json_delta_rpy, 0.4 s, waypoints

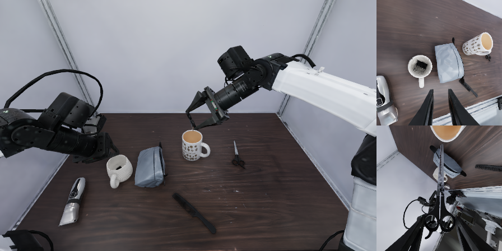R 306 -13 286, -5 80 -60, -73 -44 -52, 54. L 255 247 188, 48 -28 -83, 2 -94 33, 23. Camera -87 6 578, 78 0 -63, 0 -100 0

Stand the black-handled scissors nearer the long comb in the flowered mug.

{"right": {"position": {"x": 52.7, "y": 1.5, "z": -62.6}, "rotation": {"roll": 6.1, "pitch": 11.7, "yaw": -3.7}, "grip": 0.52}, "left": {"position": {"x": 0.1, "y": 0.0, "z": 0.1}, "grip": 0.25}}
